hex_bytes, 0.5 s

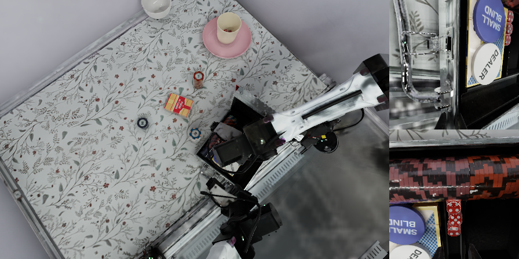R 142 700 104, -4 100 7, 61 -3 79, 23. L 142 724 -30, 12 81 57, 52 -54 66, 11. Camera 759, 0 97 23, 100 0 0

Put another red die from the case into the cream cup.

7F37FB817800800800C4B800800800800800800FFF
